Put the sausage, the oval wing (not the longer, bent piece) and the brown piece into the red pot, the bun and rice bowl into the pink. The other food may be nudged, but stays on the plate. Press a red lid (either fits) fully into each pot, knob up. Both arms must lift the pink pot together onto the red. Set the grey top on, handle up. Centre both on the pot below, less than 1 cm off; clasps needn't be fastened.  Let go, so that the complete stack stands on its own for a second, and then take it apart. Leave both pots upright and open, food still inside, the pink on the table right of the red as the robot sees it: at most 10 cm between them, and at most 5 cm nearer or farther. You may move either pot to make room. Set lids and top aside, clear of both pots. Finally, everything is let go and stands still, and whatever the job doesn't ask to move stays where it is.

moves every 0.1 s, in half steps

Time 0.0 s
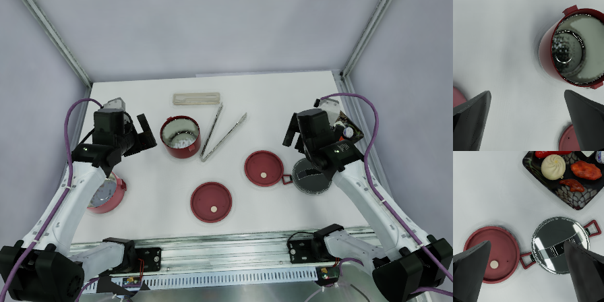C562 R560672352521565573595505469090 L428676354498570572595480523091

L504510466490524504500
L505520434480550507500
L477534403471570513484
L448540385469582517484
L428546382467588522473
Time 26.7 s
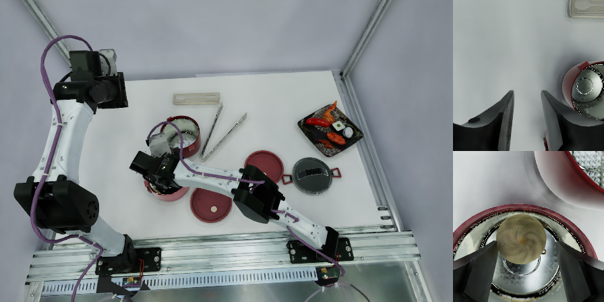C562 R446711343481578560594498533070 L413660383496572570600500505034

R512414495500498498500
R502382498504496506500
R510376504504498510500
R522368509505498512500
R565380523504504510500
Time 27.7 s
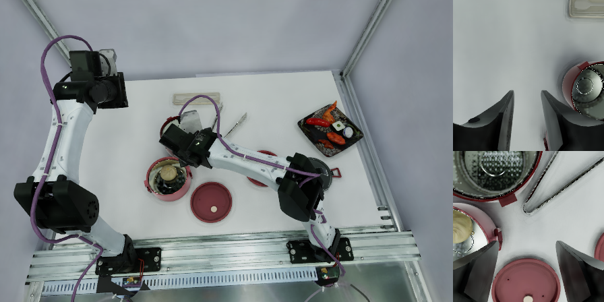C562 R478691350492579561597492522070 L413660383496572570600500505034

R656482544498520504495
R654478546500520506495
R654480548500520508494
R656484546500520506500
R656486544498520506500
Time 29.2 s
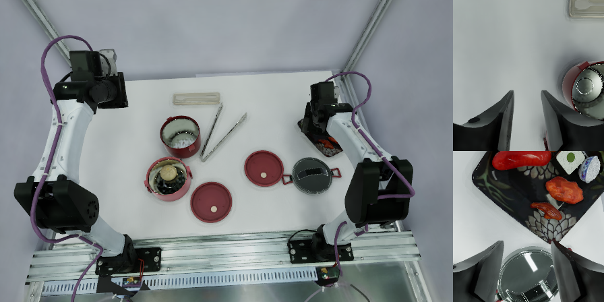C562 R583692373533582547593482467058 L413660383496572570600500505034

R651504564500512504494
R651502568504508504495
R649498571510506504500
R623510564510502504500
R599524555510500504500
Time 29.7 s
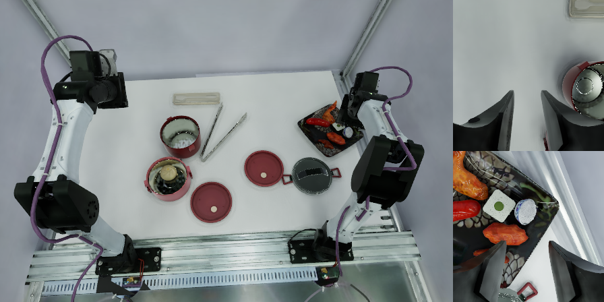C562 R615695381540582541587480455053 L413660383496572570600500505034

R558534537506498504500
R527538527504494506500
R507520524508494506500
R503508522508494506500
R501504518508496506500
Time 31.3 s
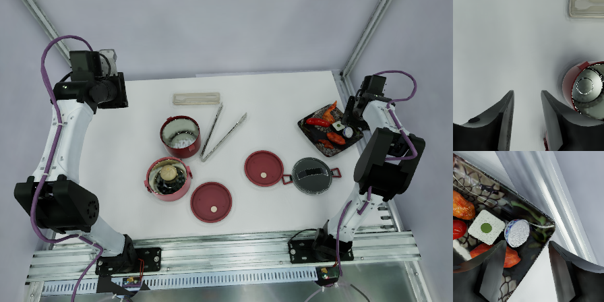C562 R620701384536583543589483457053 L413660383496572570600500505034

R500494502
hold
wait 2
R497502512504480498500
R495508524508458496500
R495526522508456496504
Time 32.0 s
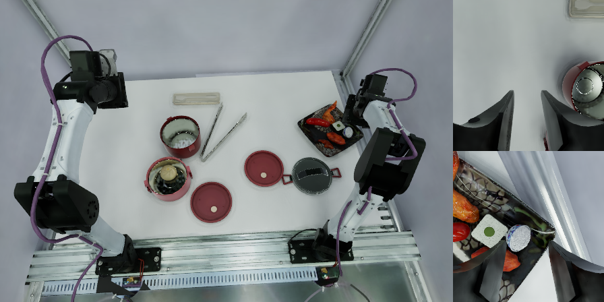C562 R620701387533581548592484464053 L413660383496572570600500505034

R496548508504462498500
R492564496498476500500
R490570492496484502500
R491564490494490502500
R491558488492494504500
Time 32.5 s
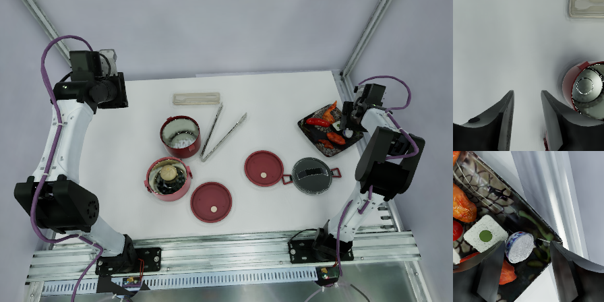C562 R620708387528580552595483474056 L413660383496572570600500505034

R491542488494496502500
R491540486492496504500
R491540482492496504500
R491540480490498504500
R489540479490496506500
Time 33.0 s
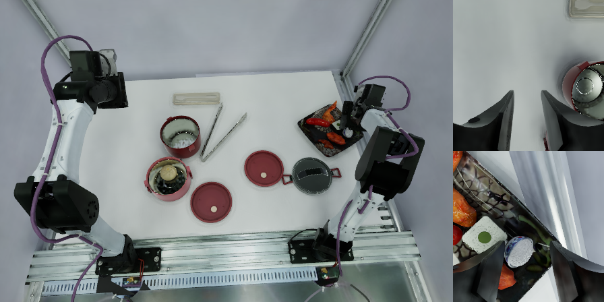C562 R620708388529579554595483474056 L413660383496572570600500505034

R489540477490498506500
R489540477488498505500
R487540475488498505500
R487540473486498505500
R489540473486498505500
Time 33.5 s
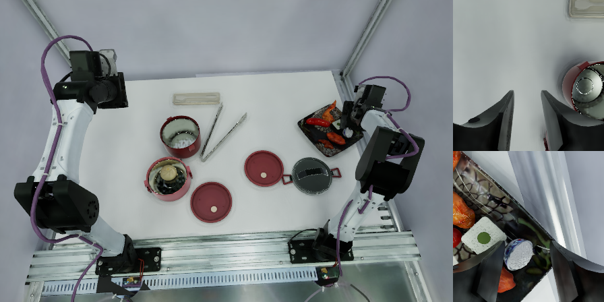C562 R621708389529578555595483474056 L413660383496572570600500505034

R487538473486498505500
R487540473486498505460
R487540471486498505460
R489536473486500505460
R493518482490500504481
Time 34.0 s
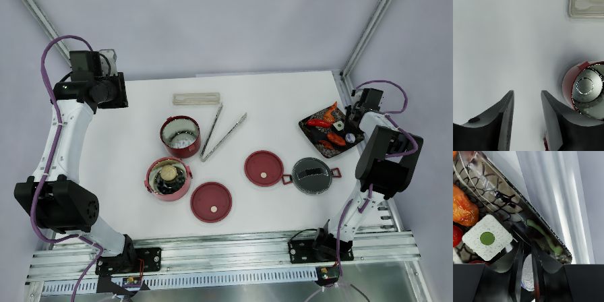C562 R620713386526581552596484476006 L413660383496572570600500505034

R497506488494500502488
R500498494
R504490502
R504488506
R504486508
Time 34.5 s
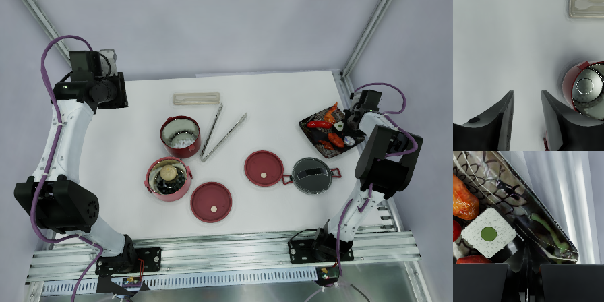C562 R619715384525583549596485477000 L413660383496572570600500505034

R504486508
R504486508
R504488508
R504488508
R504488508
R504488508
R504488508
R504488508
R504488506
R502488506
R502490506
R502490506
R502492504
R502492502
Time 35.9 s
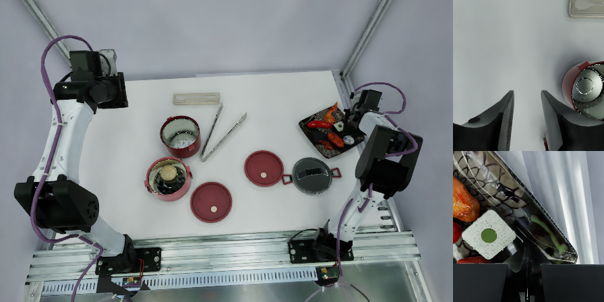C562 R619715385526583550596484477000 L413660383496572570600500505034

R500492502
R500492502
R500496502
hold
hold
R496506492494500502540
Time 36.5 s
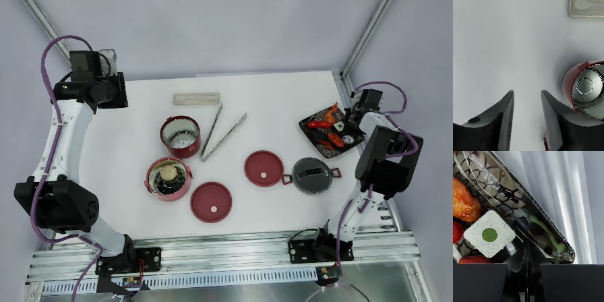C562 R619713385526582551596484477004 L413660383496572570600500505034

R495510486490500502540
R495490484490500504540
R493472484490500504519
R494448490494500502515
R498432496498500500507
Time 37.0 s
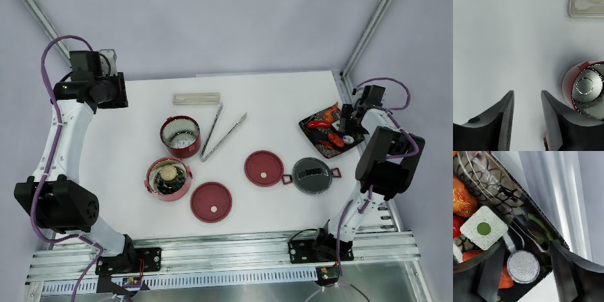C562 R619708385526583550596484477056 L413660383496572570600500505034

R498438498500500500500
R498452496500500500500
R495484488494500502500
R493504484492500504500
R495512486490500504500
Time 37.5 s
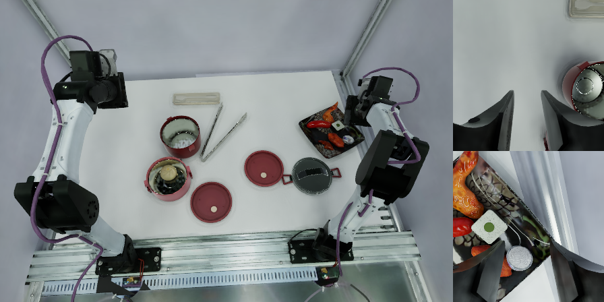C562 R620699387527580553596484476056 L413660383496572570600500505034

R495510488492500504500
R497510488492500504500
R496510490494500504500
R496510490494500502500
R496510494
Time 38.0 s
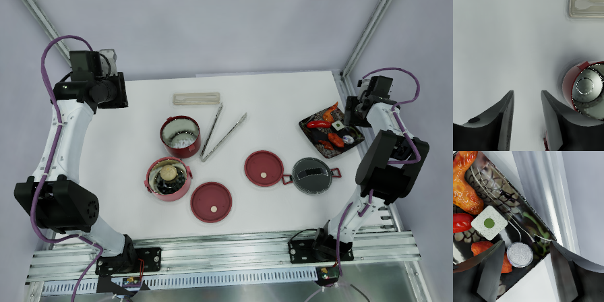C562 R619700386526582551596484476056 L413660383496572570600500505034

R498508496
R500506498
R500506500
R500504500
R500504500
R500504500
R500504500
R500504500
R500504500
R500504500
R500504500
R500504500
R500504500
R500504500
R500504500
R500504500
R500504500
R504490498506520504500
R506476494514542507500
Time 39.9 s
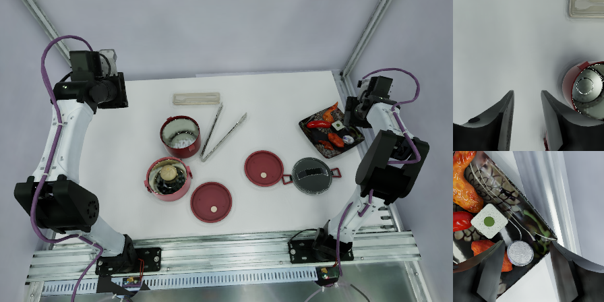C562 R619700385527582550595485474056 L413660383496572570600500505034

R505474480520556509500
R500470466524564509500
R492474462526558507500
R490470467526550503500
R489478481522536499500
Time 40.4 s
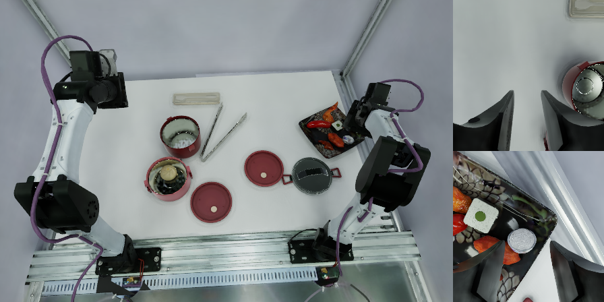C562 R619700378537581546584492446056 L413660383496572570600500505034

R489492487516526499500
R492496494512518499500
R496490498510512498500
R500480504510510496500
R498478506510506496500
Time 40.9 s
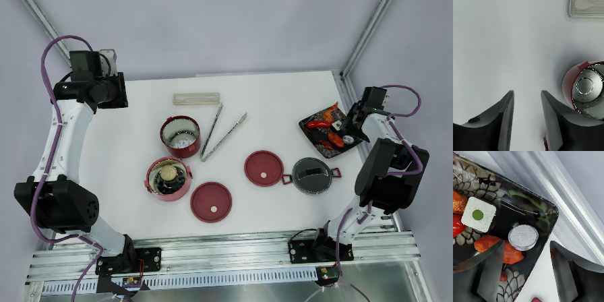C562 R618702377540580545580494440056 L413660383496572570600500505034

R498478504510506496500
R498478504508504496500
R498480502508504498500
R498484502506502498500
R500492500
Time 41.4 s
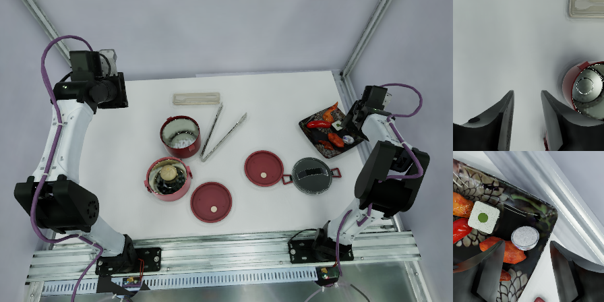C562 R618699378542577547578495438056 L413660383496572570600500505034

hold
R500506498
R498506498
R498506498
R500504498
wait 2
R504514510502500498500
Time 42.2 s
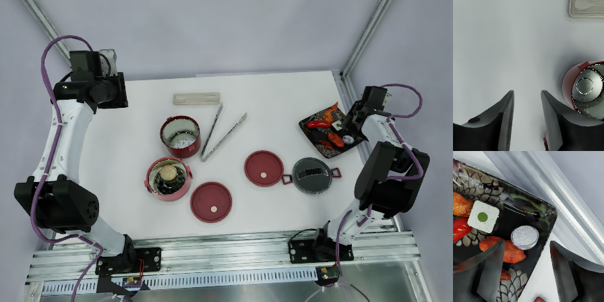C562 R617699377542577547578495438056 L413660383496572570600500505034

R505528518506500496500
R503550514
R502568506500500500500
R500572502496500502500
R500568500494500502500
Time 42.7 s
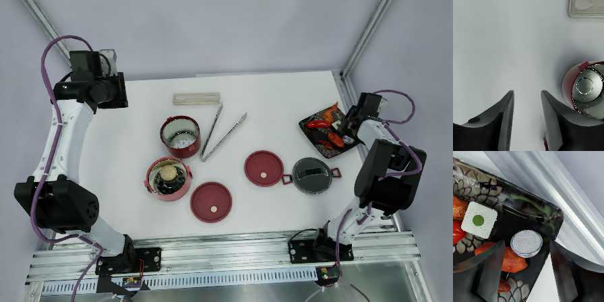C562 R617706378543576549578496438056 L413660383496572570600500505034

R500552500494500502500
R500540500
R500528502
R500526500
R500526498
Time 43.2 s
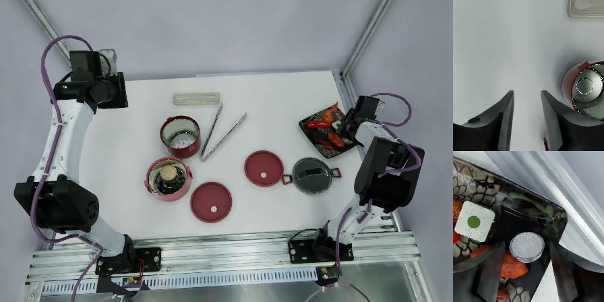C562 R618709378543576549578496438056 L413660383496572570600500505034

R500526498494500502500
R498526496494500502500
R498526496494500502500
R498522496494500502500
R500514498
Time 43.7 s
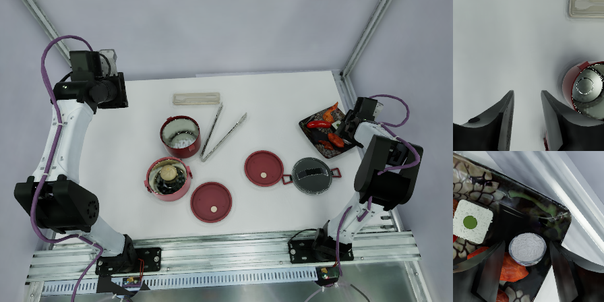C562 R617712378542577548578495438056 L413660383496572570600500505034

R500506498
R502504498
R502502496
R502502496
R500502496
R500502496
R500502496
R500502496
R500502496
R500502496
hold
hold
R500502496
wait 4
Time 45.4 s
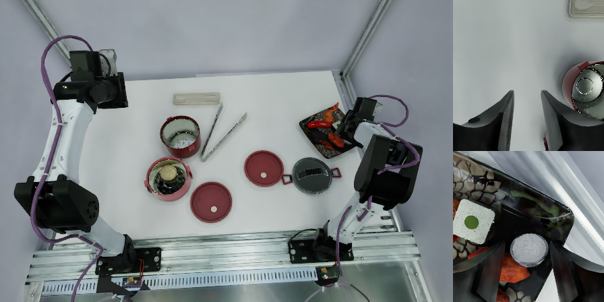C562 R617712378542577547578495438056 L413660383496572570600500505034

R502500500500500500460
R502500500500500500460
R502496504502500500460
R502496506504500500460
R502494506504500500460
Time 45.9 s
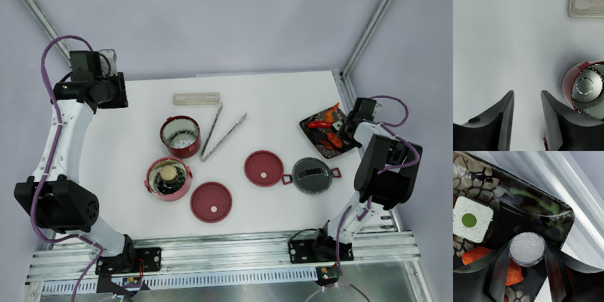C562 R617713377542578546578494438042 L413660383496572570600500505034

R502496506504500500460
R502496506
R500496506
R500496506
R500496506
R500496506
R500496506
R500496506
R500496506
R500496506
R500496506
R500498504
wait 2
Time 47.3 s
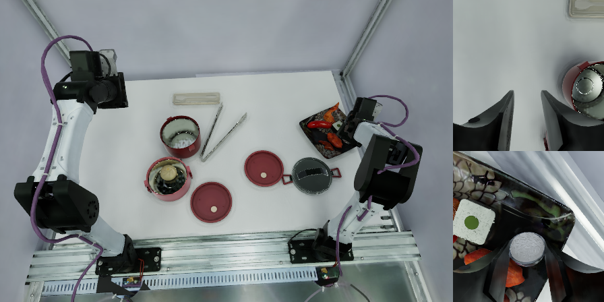C562 R617712378542577547578495438042 L413660383496572570600500505034

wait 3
R495484488494500502490
R491468478488500503490
R491444478488500503490
R495416484492502502490
R475390489500496500490
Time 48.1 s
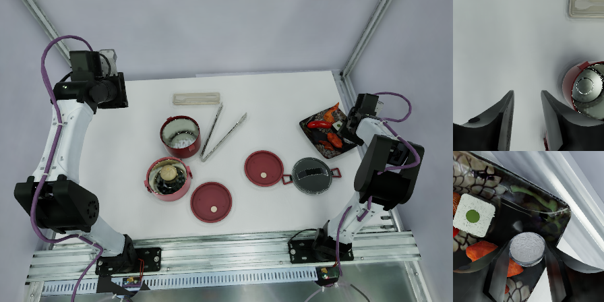C562 R617708376541580543578493438042 L413660383496572570600500505034

R451376488506492498490
R397388475508474498490
R349406469506456498490
R320438455502438500490
R311470437494428502490
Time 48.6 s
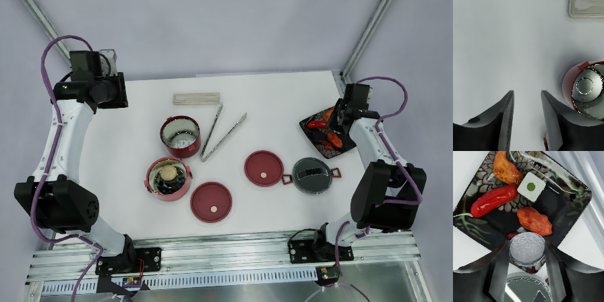C562 R595690375530576558590498456042 L413660383496572570600500505034

R317492429490420500490
R321496427490416500490
R323492429492412498490
R323488431494410498490
R323488431496408498490
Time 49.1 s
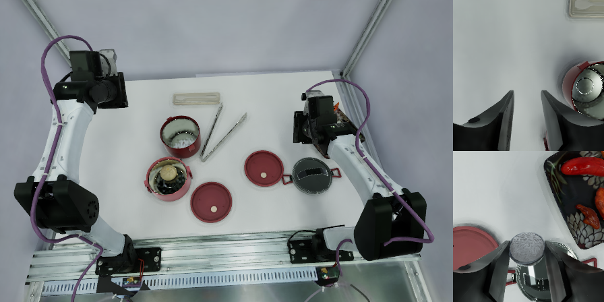C562 R559687365497576564600498507042 L413660383496572570600500505034

R323492429496406498490
R325496427494406498490
R327494425496406498490
R329490428496404498490
R327484433496404498490
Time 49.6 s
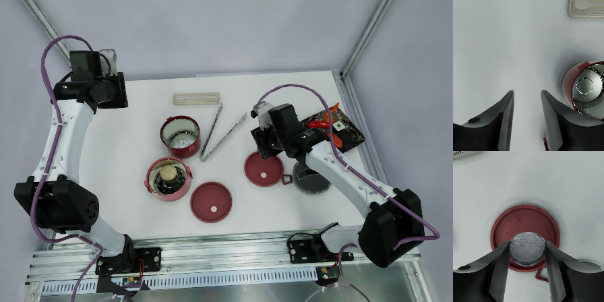C562 R525686353463577551580499560042 L413660383496572570600500505034

R327486435496404498490
R329490430494402496490
R336492424494402496490
R340492420492402496490
R344492422492404496490
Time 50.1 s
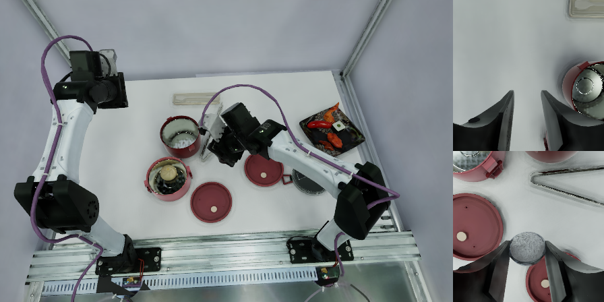C562 R490684344442578522534500594042 L413660383496572570600500505034

R348492422490406496490
R355494429492414496490
R367496431492422496490
R365496441498434504490
R358496451504444510490
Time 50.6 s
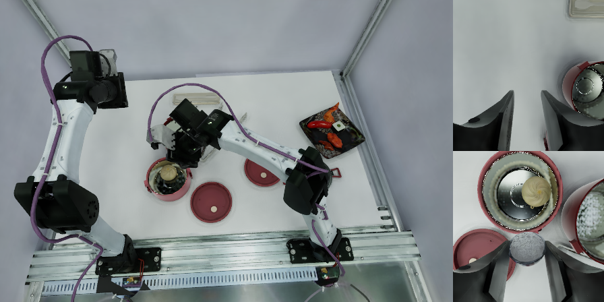C562 R458682338437577495490499599042 L413660383496572570600500505034

R375530446502452510490
R391562441500458506490
R428586448496468498490
R446588467498476500490
R469578482498484502490
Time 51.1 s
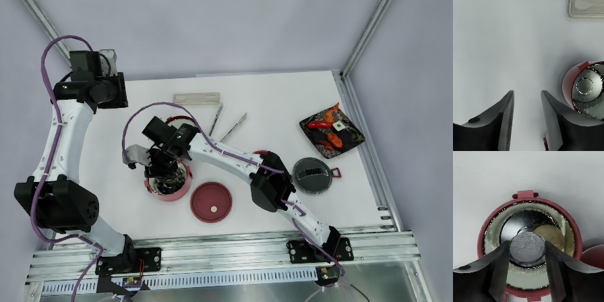C562 R441697332438577483472499596042 L413660383496572570600500505034

R483568487500488504490
R495568482498490502490
R501570480496490500490
R501554478496490500490
R499542480496490500490
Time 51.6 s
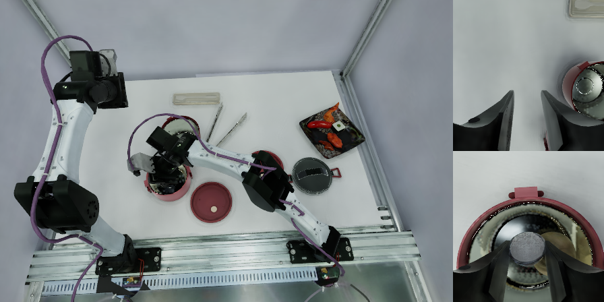C562 R440709332439577482471500596042 L413660383496572570600500505034

R505534482498492496514
R509530482496492494513
R509528482496492494513
R511528483496494494500
R511528483496494494500
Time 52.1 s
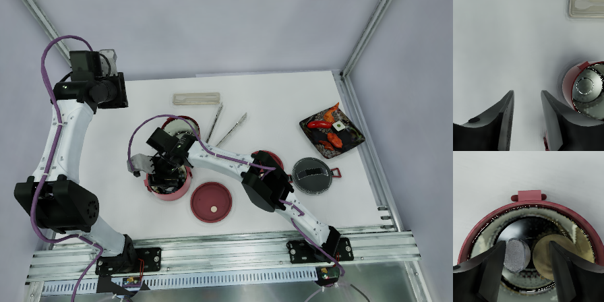C562 R439709331438576481470499595054 L413660383496572570600500505034

R511528483496494494500
R511524485496494492500
R513522485496496492500
R513520485494498492500
R513520487494500492500
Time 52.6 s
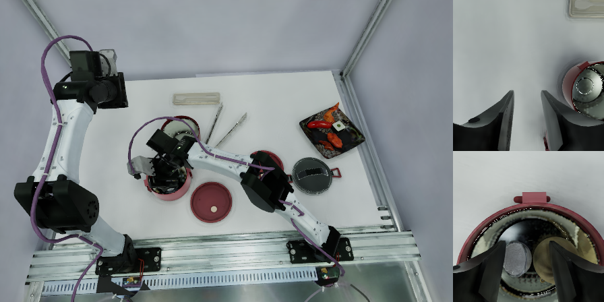C562 R439710331438576480467498594054 L413660383496572570600500505034

R512518491494500492500
R512514495496502492500
R512512497496502494500
R510508500498502496500
R510506500
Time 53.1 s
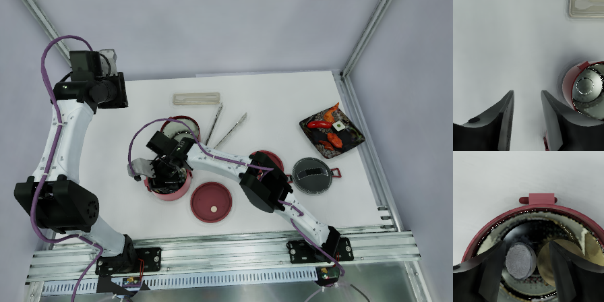C562 R439712329439576478466500594054 L413660383496572570600500505034

R508506502
R508504502
R506502506
R504500506
R504498506
R502498504
R510480498498502494500
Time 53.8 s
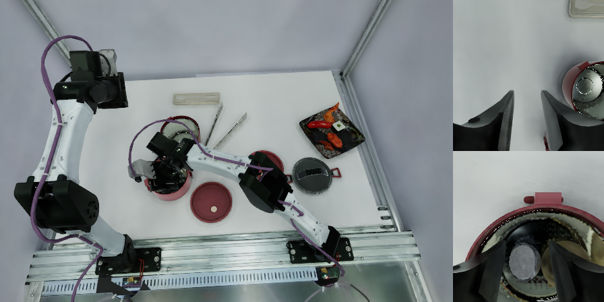C562 R440713328440577477466501594054 L413660383496572570600500505034

R518460493496502490500
R514428495496504494500
R500398500500504502500
R481368511507506516500
R467346518513506527500
